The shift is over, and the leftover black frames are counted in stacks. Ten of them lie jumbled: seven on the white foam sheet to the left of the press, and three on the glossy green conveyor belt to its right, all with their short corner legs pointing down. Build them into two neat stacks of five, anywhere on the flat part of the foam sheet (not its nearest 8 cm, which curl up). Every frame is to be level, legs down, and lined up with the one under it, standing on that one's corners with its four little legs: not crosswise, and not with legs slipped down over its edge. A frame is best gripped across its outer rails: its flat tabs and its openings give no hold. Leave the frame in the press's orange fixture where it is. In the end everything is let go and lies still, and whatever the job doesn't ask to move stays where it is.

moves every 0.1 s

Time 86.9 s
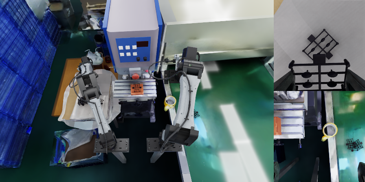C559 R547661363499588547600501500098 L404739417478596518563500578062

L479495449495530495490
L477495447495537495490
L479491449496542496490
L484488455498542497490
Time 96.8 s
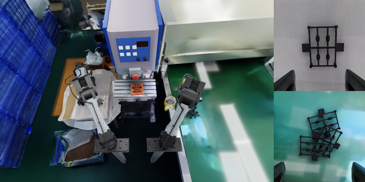C559 R595758366541591489523478405083 L400749413494598520600504508062

R514527498500508495500 L503501506503500499500
R511519498500505495500 L504501506
R510510499499503496500 L503501505
R508505498499502496500 L503501503
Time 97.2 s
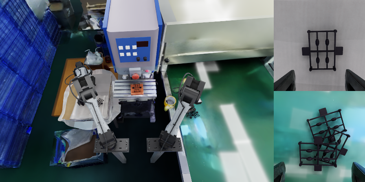C559 R597764367541590489519479404083 L401749415495597522600503508061

R507502497498502497500 L503502501
R506502495497502497500 L502502500
R505502493496502497500 L501502499
R505502493496502497500
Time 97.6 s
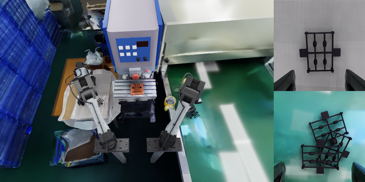C559 R598764368543590489518480404083 L401749415495597522600503508061

R504502493497502498500
R503501494498502499500
R502500497
hold
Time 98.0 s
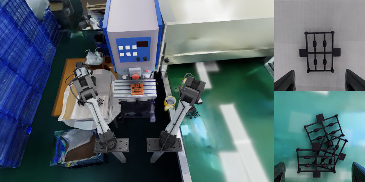C559 R599764366544589487516478404083 L401749415495597522600503508061

hold
R498501499
R498501499
R498501499
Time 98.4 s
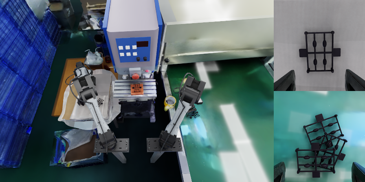C559 R599764366544589487516477404083 L401750415495597522600503508061

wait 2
L500502499
L500504499
L500511499
L499517500500499499500
L499520500
L499520500
